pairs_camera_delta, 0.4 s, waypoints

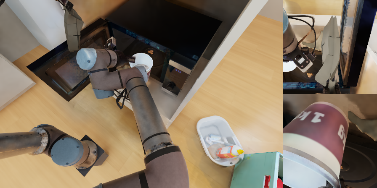R -50 -199 727, 49 -24 84, -87 -26 43, 11. L -251 -305 444, 27 8 96, -80 -53 27, 9. Camera 1094, 0 -47 -88

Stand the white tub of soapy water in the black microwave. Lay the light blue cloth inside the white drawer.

R: position x=+50 y=-53 z=+47 rotation rx=+0.0 ry=+0.0 rz=-0.1 grip=-11 | L: position x=-1 y=+0 z=-1 rotation rx=+0.3 ry=+0.4 rz=-0.3 grip=-9
